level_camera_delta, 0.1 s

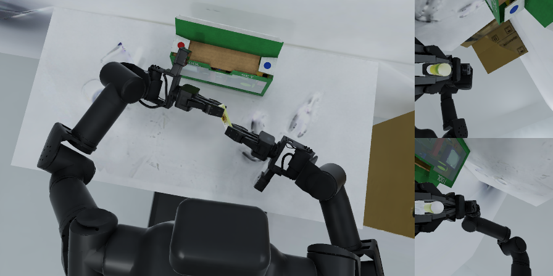R 67 970 154, -89 -1 45, -22 -87 -45, 21. L 30 951 209, 92 -3 -39, -22 -87 -45, 21. Camera 1191, 0 99 14, 100 0 0

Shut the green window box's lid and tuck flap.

R501501497500500500479 L498499502500500500479
